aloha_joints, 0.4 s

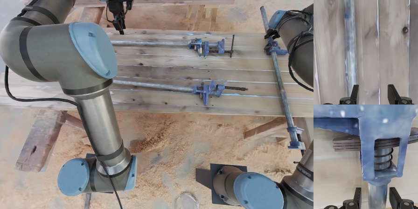R joints -106 -147 -55 -53 104 167, 830 -604 27, 29 19 -94, -2 98 19, 43. L joints -82 -128 -64 -83 91 99, 732 267 150, -10 -2 -100, -100 2 10, 44. Camera 67 -1 758, 36 7 -93, 8 -100 -4
[-1.435, -2.228, -1.116, -1.447, 1.582, 1.727, 0.50, -1.851, -2.562, -0.963, -0.919, 1.823, 2.908, 0.49]

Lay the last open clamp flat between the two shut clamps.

[-1.435, -2.228, -1.116, -1.447, 1.582, 1.727, 0.49, -1.848, -2.570, -0.963, -0.911, 1.822, 2.910, 0.38]
